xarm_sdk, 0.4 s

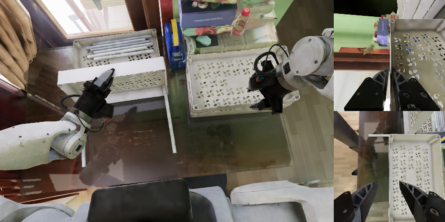R 287 -307 229, 1 26 -97, 100 -2 0, 47. L 433 120 220, 81 -58 -8, -9 2 -100, 4. Camera 96 -49 892, 27 1 -96, -11 -99 -4
right.set_servo_cartesian([287.4, -307.2, 229.1, 179.9, -14.9, 88.8])
right.set_gripper_position(506)
left.set_servo_cartesian([432.6, 120.0, 219.8, -94.7, -2.2, -125.3])
left.set_gripper_position(48)

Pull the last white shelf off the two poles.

right.set_servo_cartesian([287.5, -307.1, 228.9, 179.9, -14.9, 88.8])
right.set_gripper_position(516)
left.set_servo_cartesian([487.0, 89.4, 262.1, -107.4, -9.1, -124.2])
left.set_gripper_position(0)
